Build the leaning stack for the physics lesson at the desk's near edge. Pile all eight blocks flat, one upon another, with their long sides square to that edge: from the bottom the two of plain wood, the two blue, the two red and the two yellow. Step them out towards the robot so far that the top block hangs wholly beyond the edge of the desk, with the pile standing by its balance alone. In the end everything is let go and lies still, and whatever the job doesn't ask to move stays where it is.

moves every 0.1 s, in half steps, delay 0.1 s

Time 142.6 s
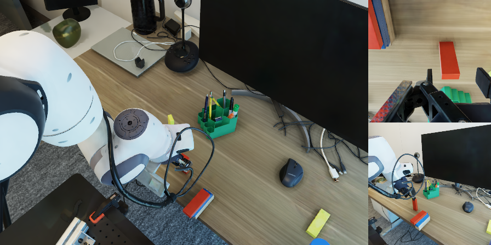C551 R495697372525591533421500561061e441554300

R515514520
R513512517
R513512517
R514512515
R512514515
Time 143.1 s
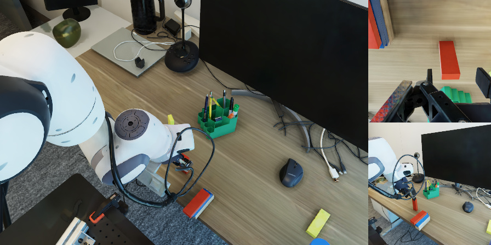C551 R496698373526591534421500561061e442555302

R510512509
R504508506
R501502503
hold
R498494499
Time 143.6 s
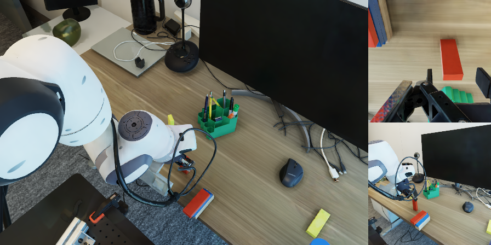C551 R497700375526590534421500561061e443557303

R498494499
R497496497
R497496497
R497496497
R497496497
R497496497
R497496497
R497496495
R497496495
R497496495
R497498495
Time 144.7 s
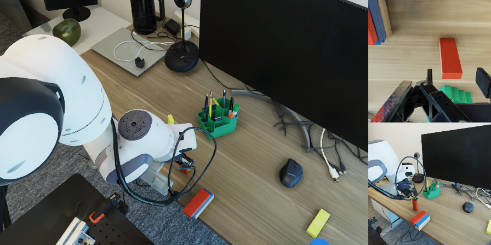C551 R497699375526590534420500560061e443557303

R497500495
hold
hold
hold
hold
